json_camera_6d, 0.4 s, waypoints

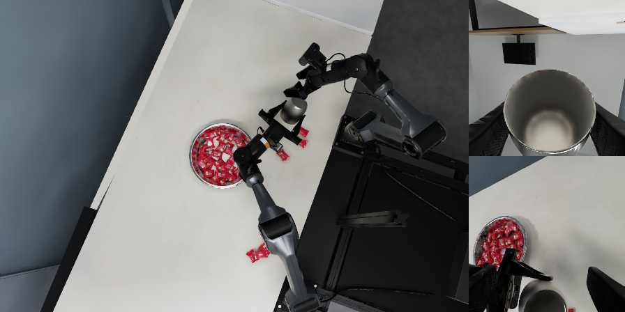R 185 -221 1265, -68 11 73, 50 -66 56, 88. L 191 -145 1352, 63 -74 23, -78 -62 11, 69. Camera 1463, 0 -17 -98
{"right": {"position": [0.185, -0.221, 1.265], "rotation": [-0.545, -0.741, -0.393, 0.496, -0.663, 0.561], "gripper": 0.088}, "left": {"position": [0.191, -0.145, 1.352], "rotation": [-0.066, 0.246, 0.967, -0.775, -0.623, 0.105], "gripper": 0.069}}

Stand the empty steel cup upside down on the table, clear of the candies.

{"right": {"position": [0.174, -0.200, 1.288], "rotation": [-0.689, -0.691, -0.220, 0.446, -0.643, 0.623], "gripper": 0.088}, "left": {"position": [0.129, -0.163, 1.363], "rotation": [-0.229, 0.191, 0.954, -0.794, -0.604, -0.070], "gripper": 0.059}}
